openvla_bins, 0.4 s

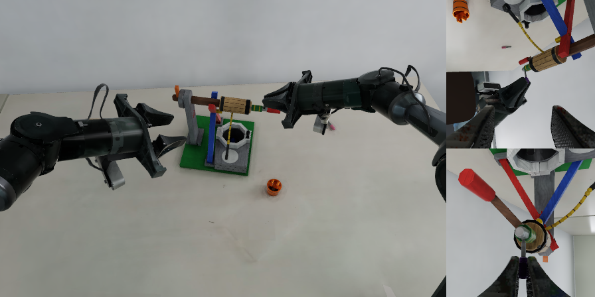R 108 -109 687, -79 -1 61, -40 76 -51, 8. L -94 -33 548, 68 -12 72, -50 -80 34, 48. Camera 714, 0 -56 -83

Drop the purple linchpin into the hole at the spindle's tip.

128 131 133 128 128 128 0 128 128 128 128 128 128 123
